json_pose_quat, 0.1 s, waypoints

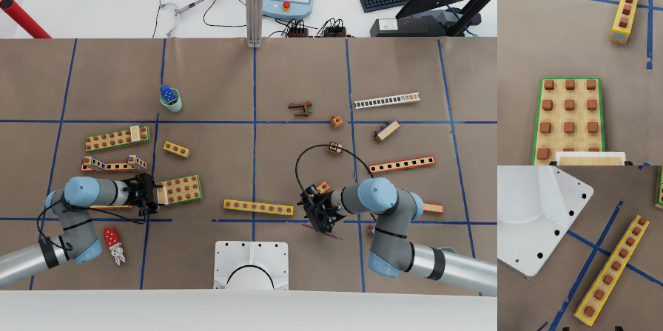R 231 -171 150, -2 43 -90, 87 46 20, 45. L 281 324 86, 7 -42 -91, -98 -18 1, 63. Camera 143 -10 1103, 24 2 -97, 1 -100 -2
{"right": {"position": [0.231, -0.171, 0.150], "rotation": [0.121, -0.486, -0.846, -0.186], "gripper": 0.045}, "left": {"position": [0.281, 0.324, 0.086], "rotation": [0.142, 0.752, -0.622, 0.165], "gripper": 0.063}}

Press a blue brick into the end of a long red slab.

{"right": {"position": [0.219, -0.250, 0.160], "rotation": [0.084, -0.285, -0.947, -0.120]}, "left": {"position": [0.284, 0.344, 0.055], "rotation": [0.140, 0.759, -0.614, 0.167], "gripper": 0.023}}
